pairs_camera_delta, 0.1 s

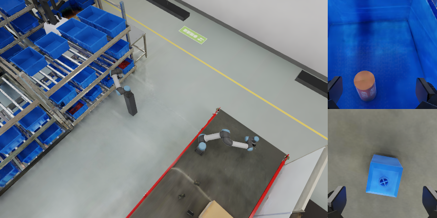R 1411 594 3454, -1 49 87, 90 39 -20, 85. L -1174 -748 4567, -49 -5 87, 69 -63 35, 85. Camera 3416, 1 -48 -88

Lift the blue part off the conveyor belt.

R: position x=+0 y=+0 z=+0 grip=-1 | L: position x=+26 y=-13 z=+4 rotation rx=+0.5 ry=+1.0 rz=+1.9 grip=+1
